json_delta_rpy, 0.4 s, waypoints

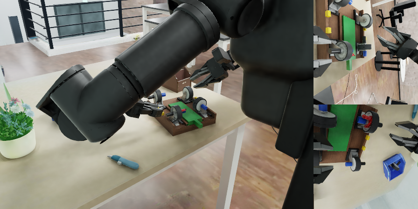R 320 -69 152, 61 50 -61, 76 -16 63, 29. L 299 144 108, -17 -89 -43, -98 19 1, 29. Camera -322 627 551, 69 -54 -47, -62 -79 0

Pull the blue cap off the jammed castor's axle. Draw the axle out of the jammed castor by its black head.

{"right": {"position": {"x": -46.4, "y": 29.4, "z": -1.0}, "rotation": {"roll": -0.1, "pitch": -8.0, "yaw": 2.0}, "grip": 0.28}, "left": {"rotation": {"roll": 0.0, "pitch": 0.0, "yaw": -0.1}, "grip": 0.28}}
